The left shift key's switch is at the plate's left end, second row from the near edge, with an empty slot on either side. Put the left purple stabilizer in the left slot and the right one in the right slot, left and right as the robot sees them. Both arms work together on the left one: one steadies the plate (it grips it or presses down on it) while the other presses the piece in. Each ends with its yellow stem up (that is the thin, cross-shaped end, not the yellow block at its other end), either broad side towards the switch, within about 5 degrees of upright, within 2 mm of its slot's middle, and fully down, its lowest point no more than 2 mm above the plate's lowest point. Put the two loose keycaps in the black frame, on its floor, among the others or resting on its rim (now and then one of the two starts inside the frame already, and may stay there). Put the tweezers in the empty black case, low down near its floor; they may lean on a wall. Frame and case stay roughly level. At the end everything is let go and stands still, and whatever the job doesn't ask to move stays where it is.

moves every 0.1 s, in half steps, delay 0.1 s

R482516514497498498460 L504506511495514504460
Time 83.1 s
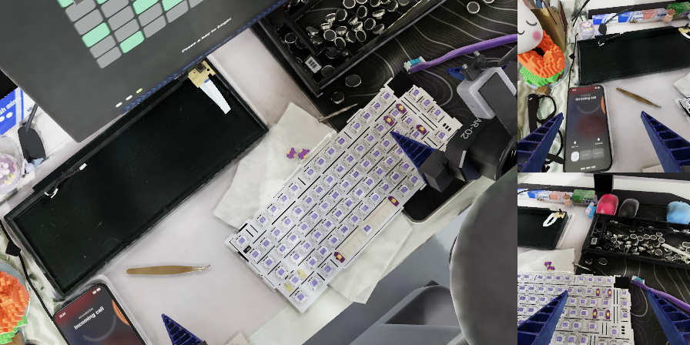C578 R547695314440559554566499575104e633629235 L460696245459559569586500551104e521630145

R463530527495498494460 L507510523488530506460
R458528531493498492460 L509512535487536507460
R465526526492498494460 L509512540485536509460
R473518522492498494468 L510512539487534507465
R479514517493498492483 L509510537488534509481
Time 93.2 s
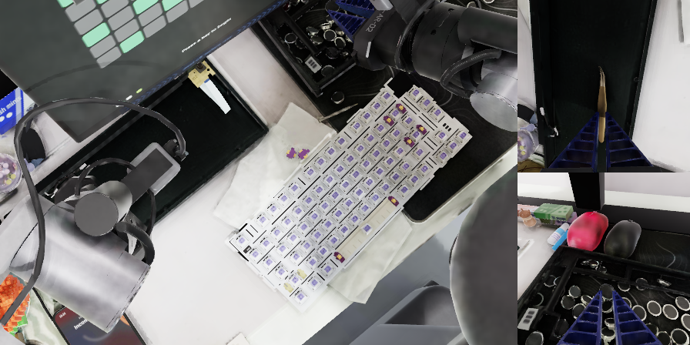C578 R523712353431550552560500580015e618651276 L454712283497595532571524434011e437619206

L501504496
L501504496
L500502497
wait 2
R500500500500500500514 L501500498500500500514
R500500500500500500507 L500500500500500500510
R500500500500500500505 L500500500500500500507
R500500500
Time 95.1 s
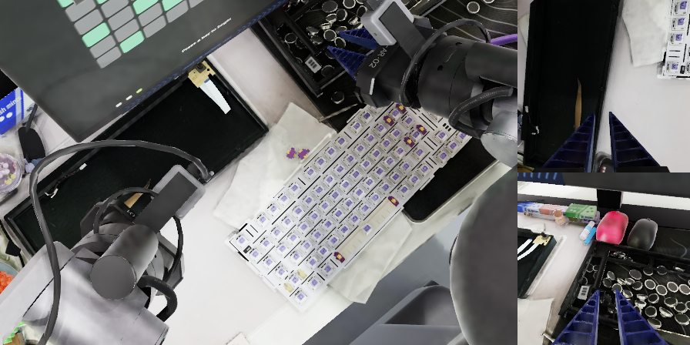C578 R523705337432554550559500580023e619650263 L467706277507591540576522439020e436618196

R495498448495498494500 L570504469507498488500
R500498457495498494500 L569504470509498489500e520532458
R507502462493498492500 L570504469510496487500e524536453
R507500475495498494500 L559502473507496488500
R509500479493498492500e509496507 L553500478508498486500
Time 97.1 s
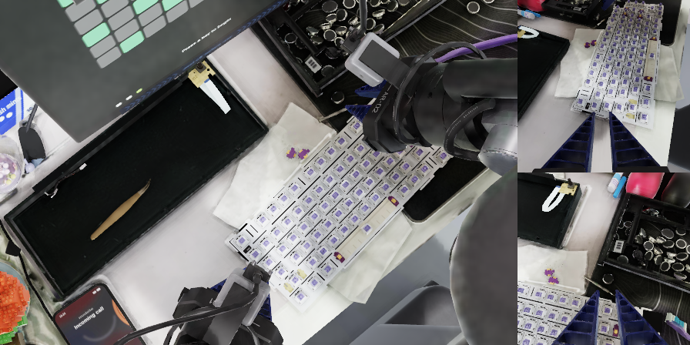C578 R528706318448579532553501585023e618651265 L499707264534562570589504454020e450627165

L508504496509496489500
L507504498507496491500
L501504498
hold
hold
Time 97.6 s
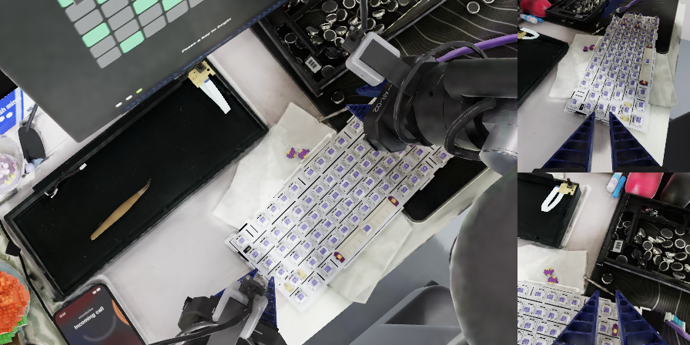C578 R528706318448579532553500585023e618651265 L501707264536556574590500456020e453628162

hold
R496508502 L500500500500500500480
R491518505 L500500500500500500480
R488520506 L500500500500500500492
R489516504
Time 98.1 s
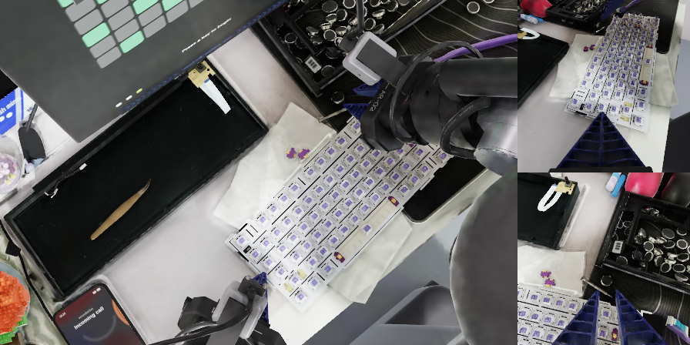C578 R527708319448579533553500585023e617651265 L501707264536556575590500456000e453628162

R492514504
R492514504
R493508502
R494508501
R494510501
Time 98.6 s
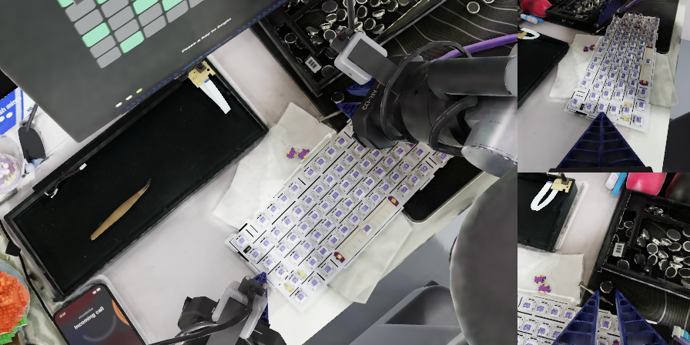C578 R526711320448579533553500585023e616652266 L501707264536556575590500456000e453628162

R494510501
R493508502
R493510502e501500511
R494510501e501500511
R499508502
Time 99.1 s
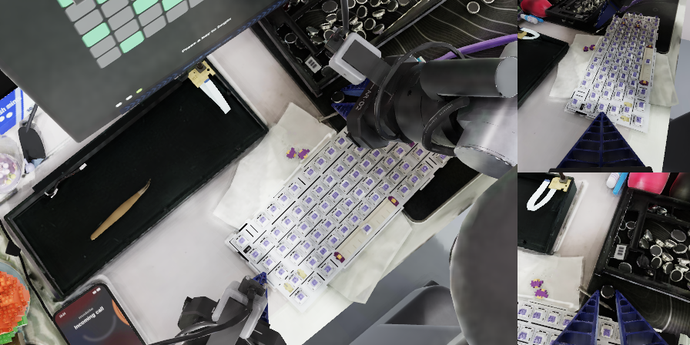C578 R524713321448579532553501584023e615653267 L501707264536556575590500456000e453628162

hold
hold
hold
hold
R500500500500500500477
R500500500500500500477
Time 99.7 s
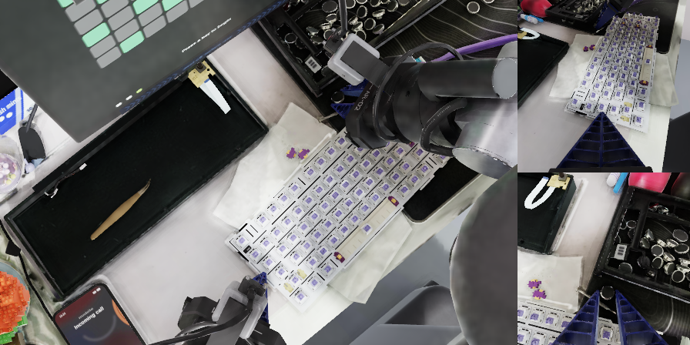C578 R524714321448579532553501585019e615653268 L501707264536556575590500456000e453628162

R500500500500500500485
R500500500500500500485
R500500500500500500485
R502470497507502508490
R505438496512504517490
R500454523511504519490
R491480557509504515490
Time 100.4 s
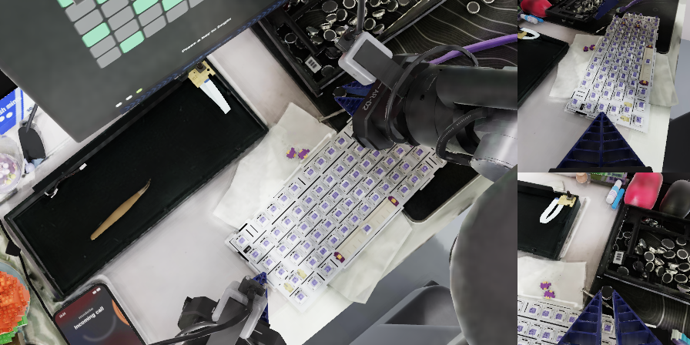C578 R524707322442573537555500584015e618651265 L501707264536556575590500456000e453628162

R489494573509504512490
R493496545505504506490
R496500545507504508490
R487500559511504516490
R493502551509504512490
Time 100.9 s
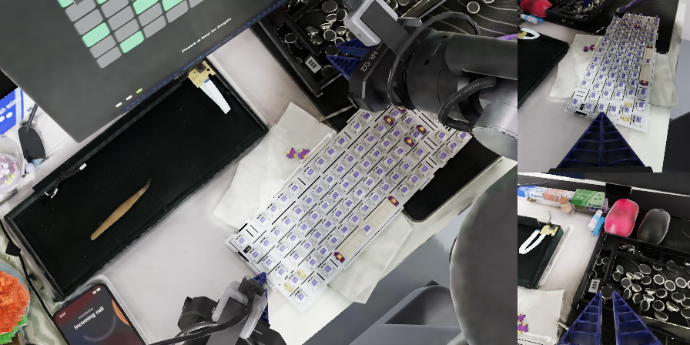C578 R521704336436563544557500582015e618651269 L501707264536556575590500456000e453628162

R496508538507504511490
R490506538512504517490
R496508525508504509490
R499512514502504504490
R494512518502502507490
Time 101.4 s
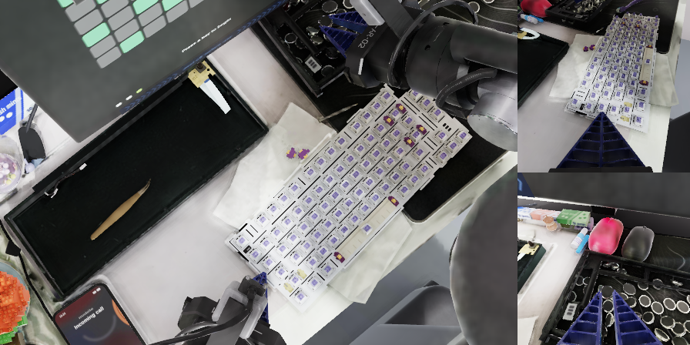C578 R519706345432552551560500580015e617651270 L501707264536556575590500456000e453628162

R495514516
R496514512
R494512508
R495514506
R498508503
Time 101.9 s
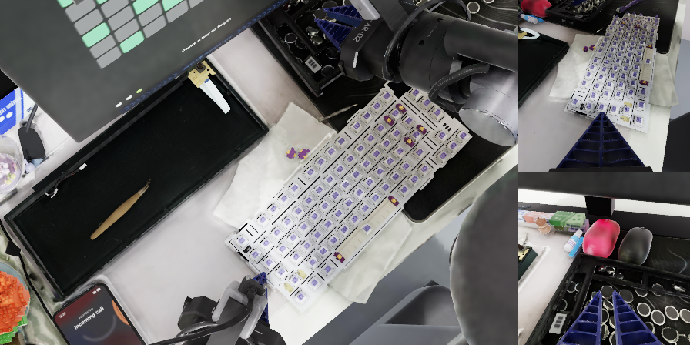C578 R518709348431550552560501580015e616652272 L501707264536556575590500456000e453628162

R496508502
R496508502
R496510502
R496508502
R496508502
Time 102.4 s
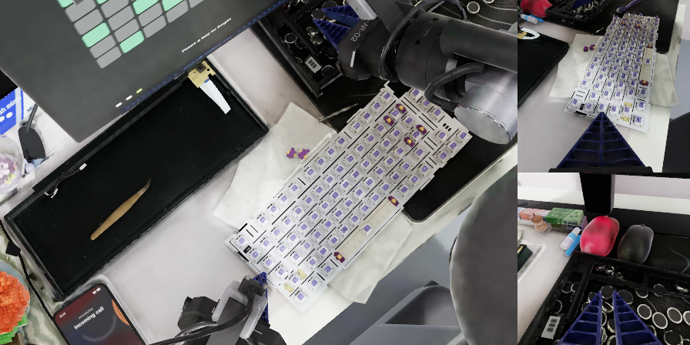C578 R518711349431550552560500580015e614653274 L501707264536556575590500456000e453628162

R493510502
R494506501
hold
hold
hold
